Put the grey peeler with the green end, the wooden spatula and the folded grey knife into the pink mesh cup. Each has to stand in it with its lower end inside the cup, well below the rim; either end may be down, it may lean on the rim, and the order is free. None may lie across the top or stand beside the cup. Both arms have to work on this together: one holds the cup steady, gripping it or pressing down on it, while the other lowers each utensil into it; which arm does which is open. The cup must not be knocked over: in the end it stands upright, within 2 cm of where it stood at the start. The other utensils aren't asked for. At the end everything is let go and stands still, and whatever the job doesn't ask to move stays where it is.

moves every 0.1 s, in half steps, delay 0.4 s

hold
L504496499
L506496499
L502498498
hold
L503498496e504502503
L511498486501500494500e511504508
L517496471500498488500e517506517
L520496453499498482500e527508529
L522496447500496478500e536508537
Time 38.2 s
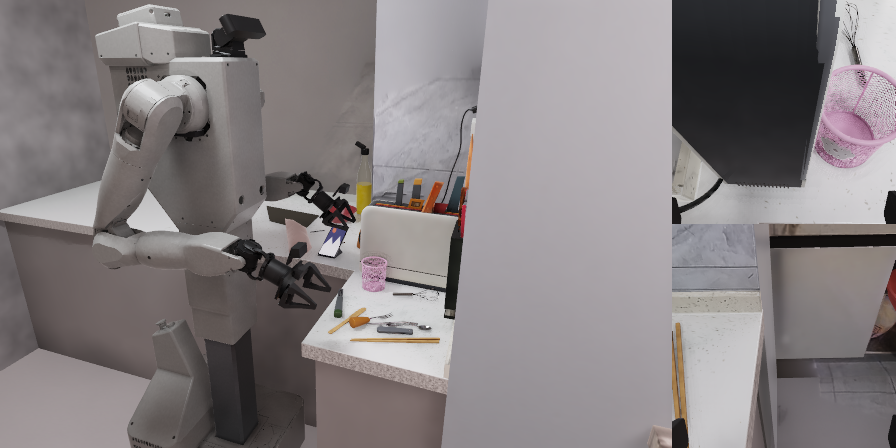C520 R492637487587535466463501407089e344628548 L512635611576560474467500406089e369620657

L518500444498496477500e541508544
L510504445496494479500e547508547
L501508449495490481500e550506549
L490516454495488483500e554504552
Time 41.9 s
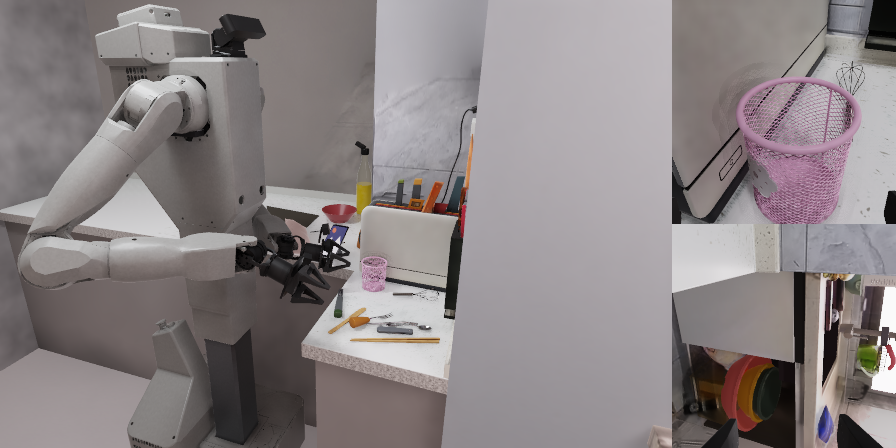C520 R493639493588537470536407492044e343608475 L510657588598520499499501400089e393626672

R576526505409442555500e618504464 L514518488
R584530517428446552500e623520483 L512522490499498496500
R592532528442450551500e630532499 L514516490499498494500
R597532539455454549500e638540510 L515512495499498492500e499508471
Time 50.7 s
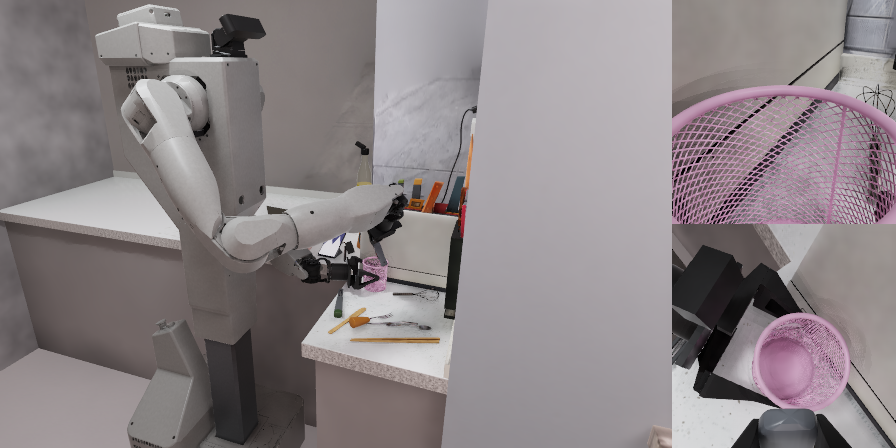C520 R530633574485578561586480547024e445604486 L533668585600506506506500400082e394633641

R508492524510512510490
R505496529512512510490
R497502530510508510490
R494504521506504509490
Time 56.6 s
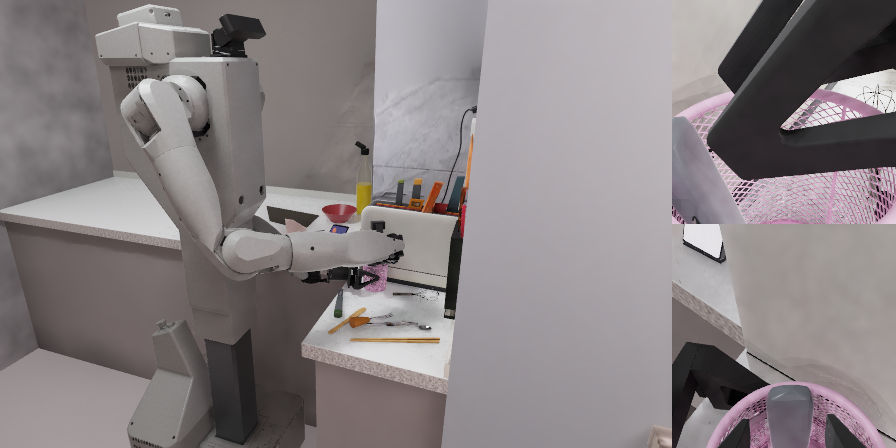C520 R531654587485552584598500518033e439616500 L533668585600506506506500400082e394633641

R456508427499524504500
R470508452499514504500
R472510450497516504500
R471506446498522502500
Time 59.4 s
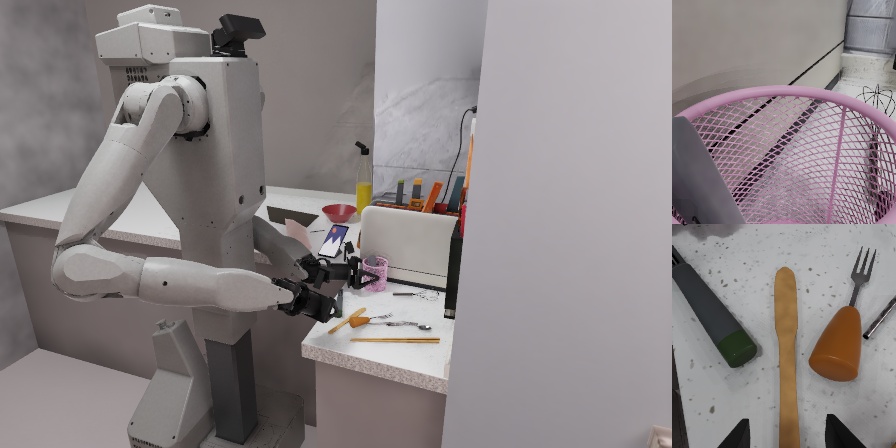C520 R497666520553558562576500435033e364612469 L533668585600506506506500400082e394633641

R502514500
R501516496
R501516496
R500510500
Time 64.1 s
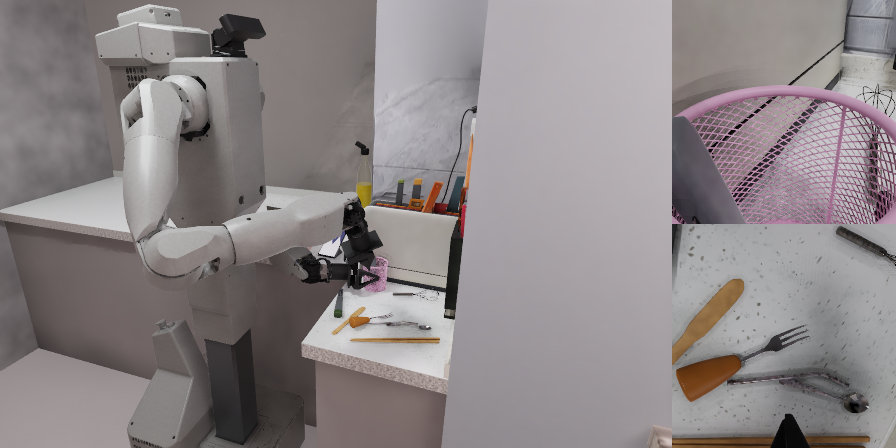C520 R523638534526591532592467519000e417602461 L533668585600506506506500400082e394633641

R523462545485482493500
R522464547483482493500
R520470550477476494500e571460523
R514476547485480495500e560460515
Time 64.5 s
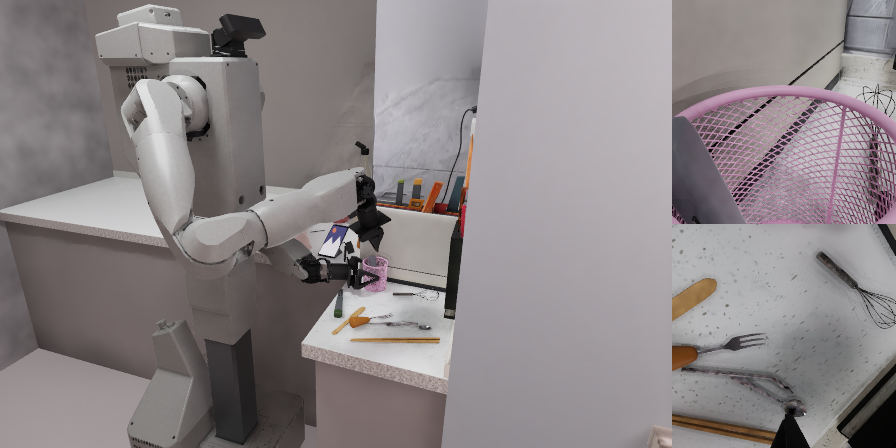C520 R529630545526594520584468544000e433598466 L533668585600506506506500400082e394633641

R521460554485478493500
R523464555477476492500
R516476547483482495500
R509478554487482496500e553458523
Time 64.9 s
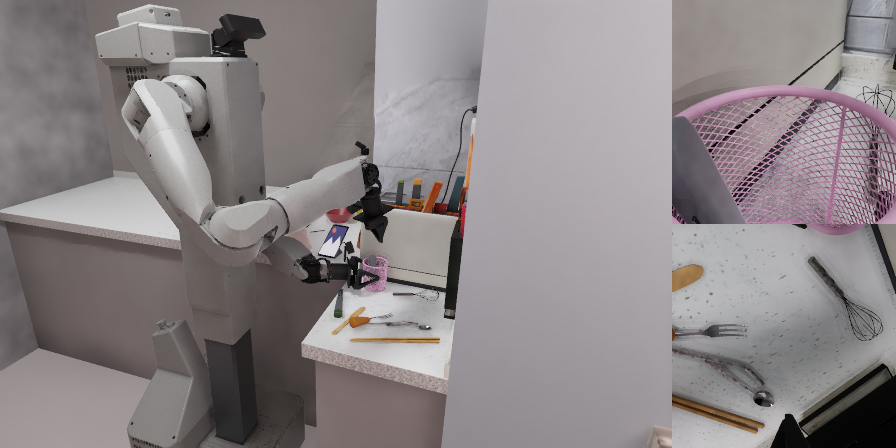C520 R532627554526596510576473559000e445593472 L533668585600506506506500400082e394633641

R507486544484482497500e550450517
R511482539483482495500
R514472537491486494500
R505484529490488496500
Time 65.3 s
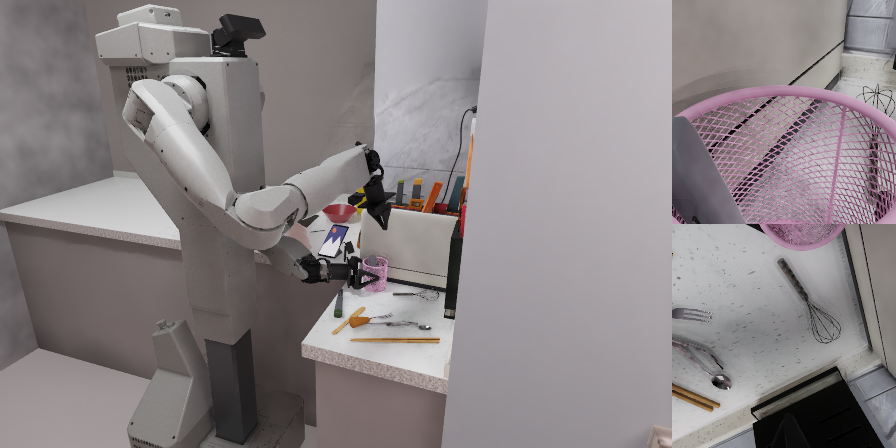C520 R536622564530595503567477571000e456587477 L533668585600506506506500400082e394633641

R500494524490488498500e531458509
R499498520490490500500e532452506
R505482517492492497500
R511474518495492495500
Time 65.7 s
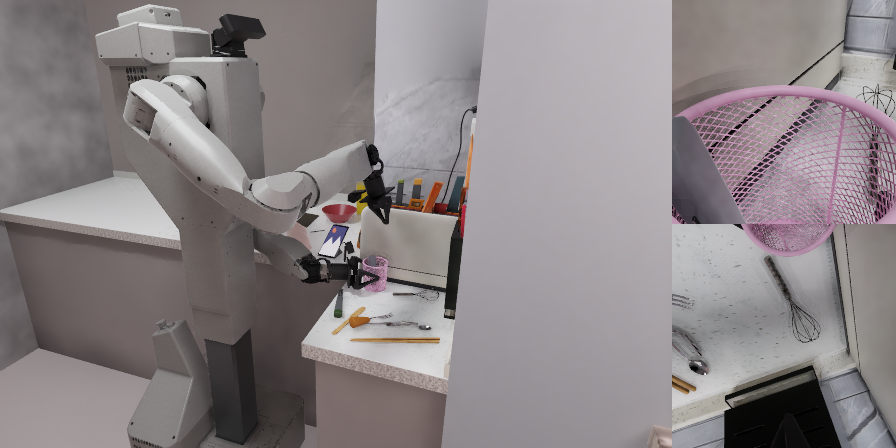C520 R538620571533595497559482579000e463580481 L533668585600506506506500400082e394633641

R501490518492492497500e523466510
R497498520492492499500e525462510
R500492514494494499500
R506480509
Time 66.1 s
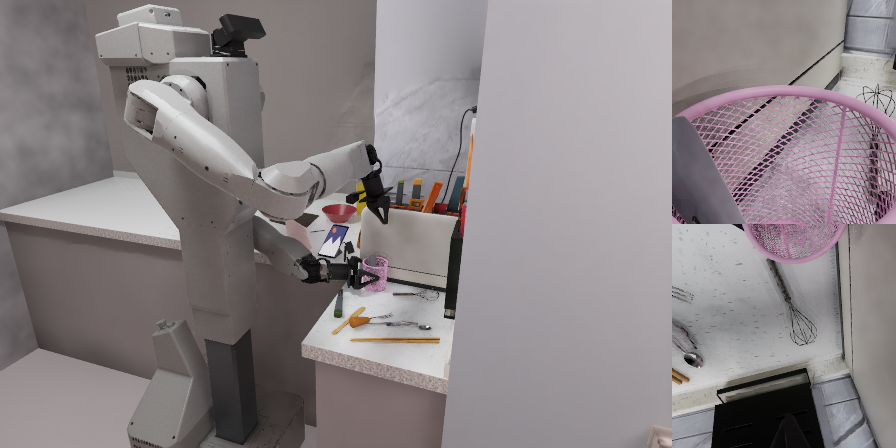C520 R538620574533594493555487583000e468574483 L533668585600506506506500400082e394633641

R501490504
R498496502
R496498501
R496498501
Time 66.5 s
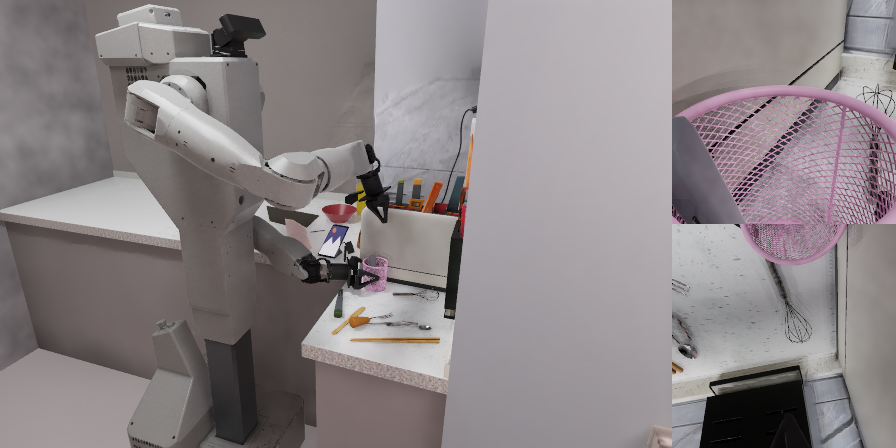C520 R538620576535593489551491585000e471570485 L533668585600506506506500400082e394633641

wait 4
R485514479500484500533
R473530459498468498533
R480526454498480500524
R479530446496482499505
R476530453499468496500
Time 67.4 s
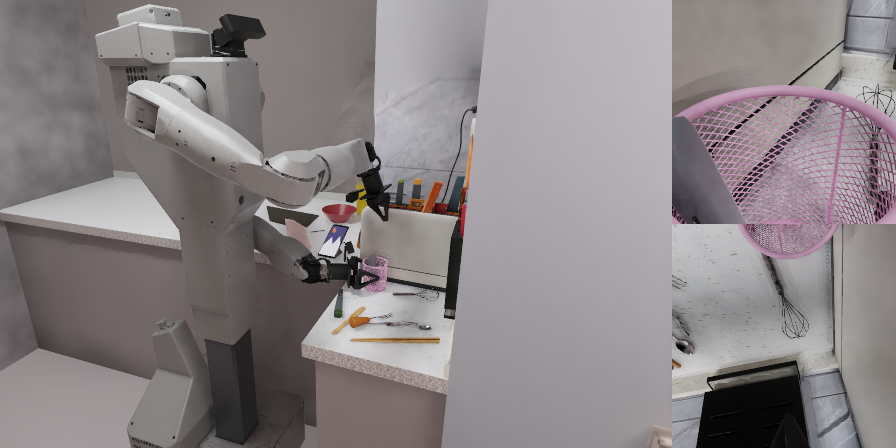C520 R538619577536593491549490587004e471569484 L533668585600506506506500400082e394633641

R478522464496478497500e458522460
R480526450496482499500e450528459
R475534457498470498500
R472532463498480502500
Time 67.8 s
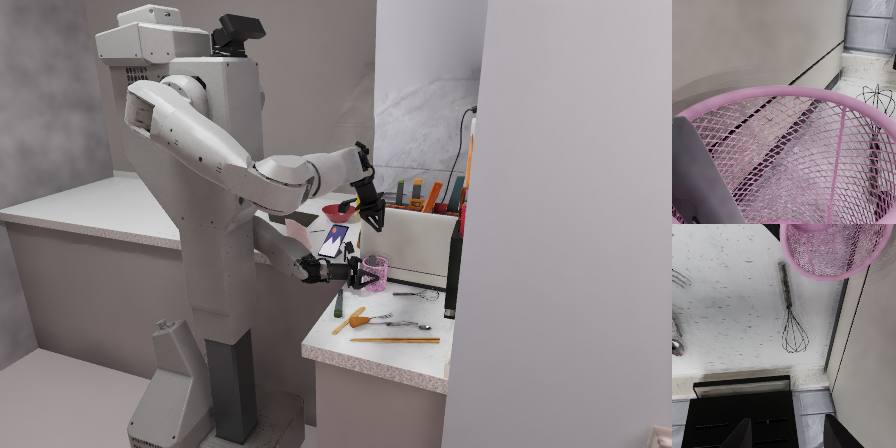C520 R533625570538593499530489595032e465570475 L533668585600506506506500400082e394633641

R479528448496482499500e448518460
R478528453499468496500e435524454
R474528461498480498500
R470540450496482501500
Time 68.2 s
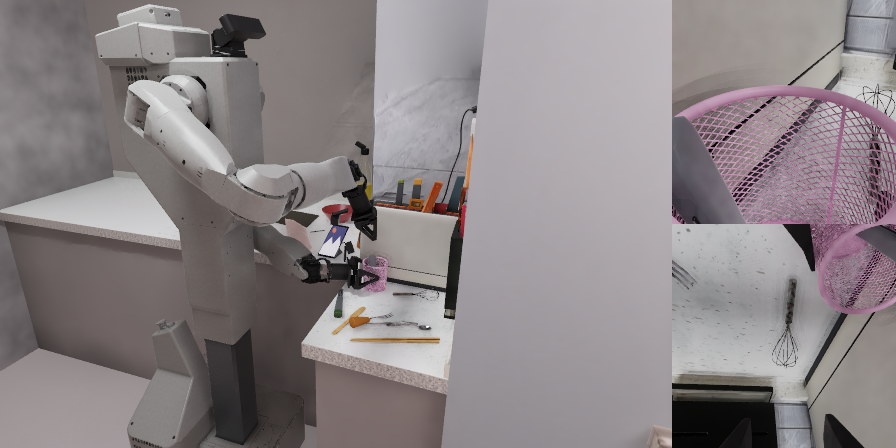C520 R528630563538592505512490599032e456572466 L533668585600506506506500400082e394633641

R471536454498470498500
R480520462498480498500e450516473
R483524448494482497500e444518472
R471538456498470498500
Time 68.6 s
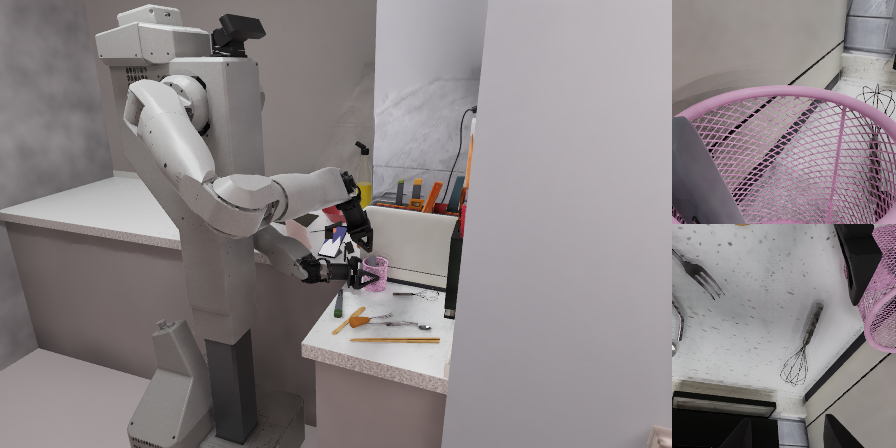C520 R523636555539592510495491599032e446575458 L533668585600506506506500400082e394633641

R466538464497478504500
R477532447494482499500
R478530453497470495500
R483522460496480497500
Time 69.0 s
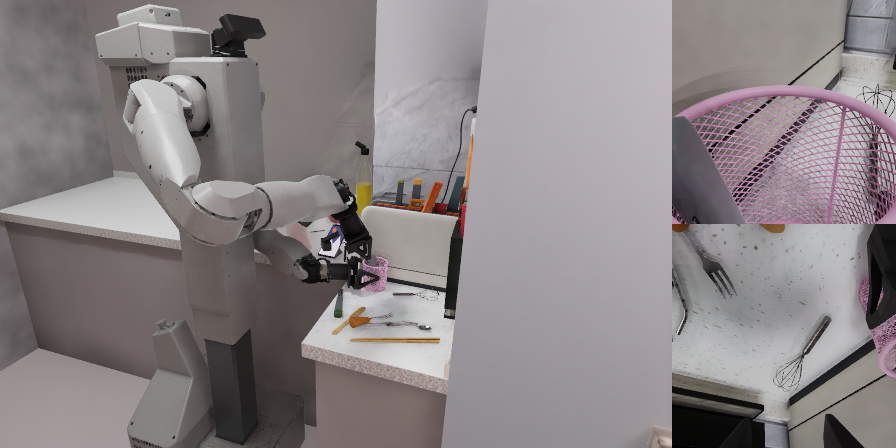C520 R520639549540590517475492597032e437576452 L533668585600506506506500400082e394633641

R480526450494482499500e459494479
R478530453496470497500e456492476
R483526460498480500500
R476538449496482499500
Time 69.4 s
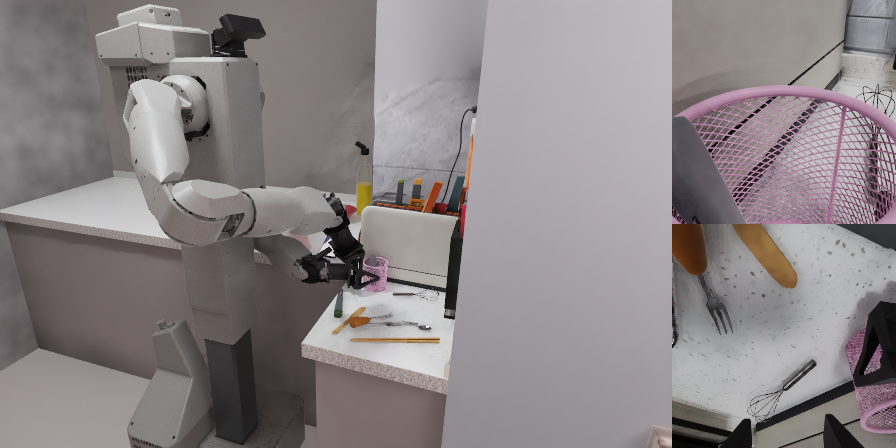C520 R513647542536590524458493590032e429574447 L533668585600506506506500400082e394633641

R474536453497470495500
R485522461496480497500
R492522452496482497500e463504489
R488530453497470493500e461506489
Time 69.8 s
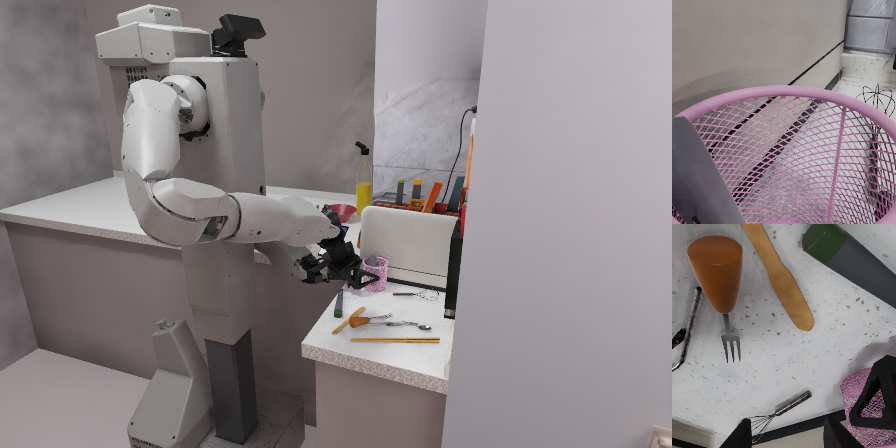C520 R509652535532590528443495582032e422572443 L533668585600506506506500400082e394633641

R476536463496482499500
R468546462495484503500
R484534473498478498500
R497524471499478496500e490500498
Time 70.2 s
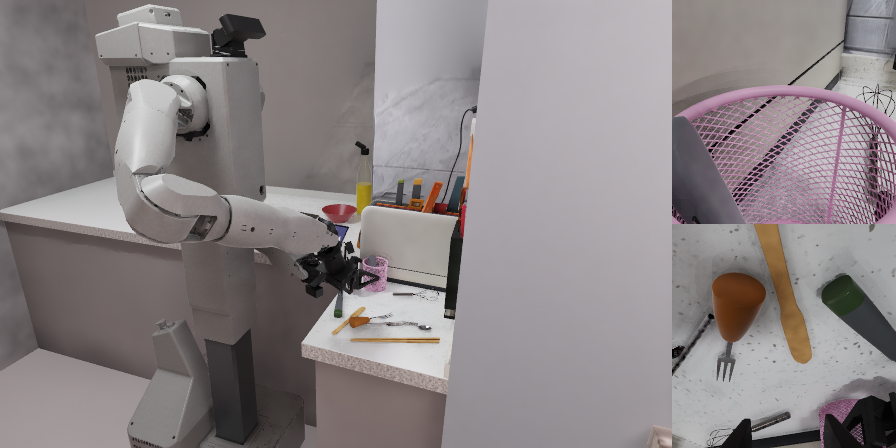C520 R507656529530589534427498569032e418570440 L533668585600506506506500400082e394633641

R505514474496490497500e488508500
R500520488
R492530499
R496530501
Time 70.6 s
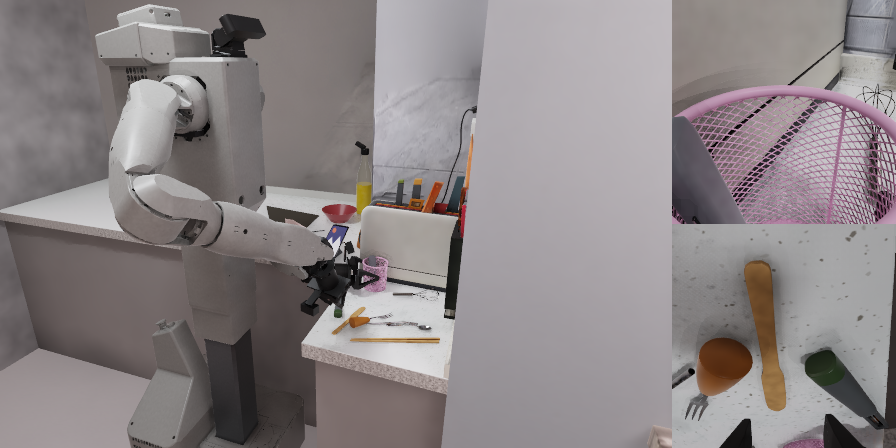C520 R500665524523590537417498556032e414569439 L533668585600506506506500400082e394633641

R500522500
R502516502
R502518500
R500520500
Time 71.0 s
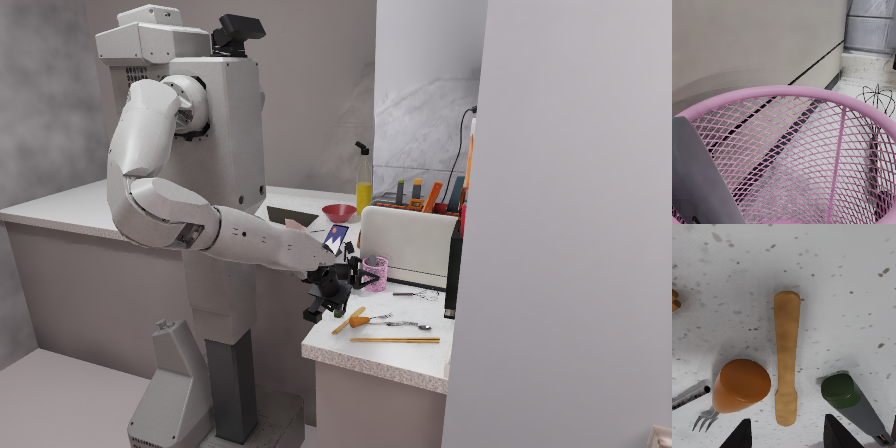C520 R501668521523590537416499555032e413571439 L533668585600506506506500400082e394633641

R500520500
R500512500
R500506500e493510503
Re494508501
